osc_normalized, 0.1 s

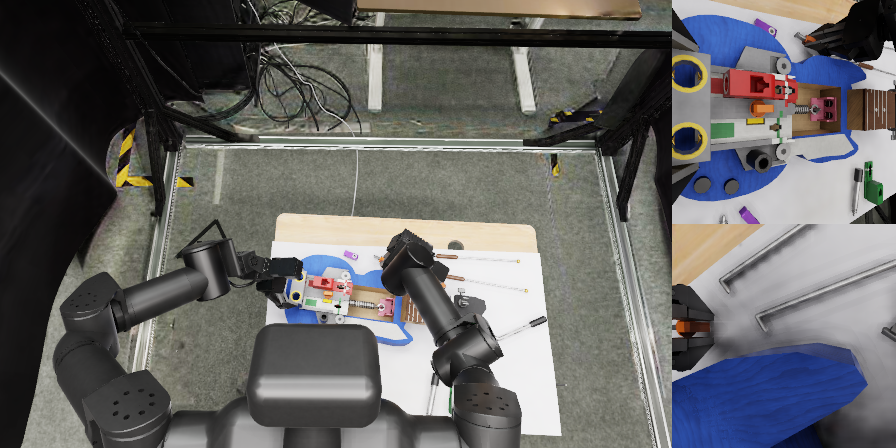R 458 -177 25, 10 23 -97, -89 45 1, 15. L 350 71 124, -7 -60 -79, -99 11 0, 88. Camera 59 -16 1364, 36 -1 -93, 3 -100 2

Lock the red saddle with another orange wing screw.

[0.002, -0.001, 0.003, 0.000, 0.000, 0.000, 1.00, 0.000, 0.000, 0.000, 0.000, 0.000, 0.000, 0.12]
